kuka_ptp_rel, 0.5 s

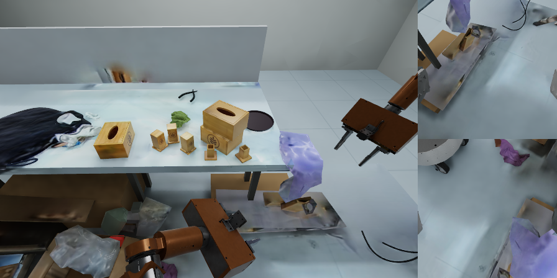R joints 42 33 -23 -59 139 85 -108, 751 -426 210, -28 49 -83, 87 50 0, 70. L joints 26 104 -42 -110 -3 84 -14, 554 -88 149, 39 -68 -62, -87 -50 0, 70. Base. Head 0 42. Camera 333 0 650, 74 0 -67, 0 -100 0

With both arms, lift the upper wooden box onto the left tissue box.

R: PTP_REL {A1 -0.06, A2 -0.09, A3 0.04, A4 0.00, A5 0.06, A6 0.00, A7 0.00}
R: GRIP(69.5)
L: PTP_REL {A1 0.01, A2 -0.01, A3 0.07, A4 0.00, A5 0.00, A6 -0.09, A7 0.00}
SET_base({forward 19.8, left -4.4, turn_left 1.10})
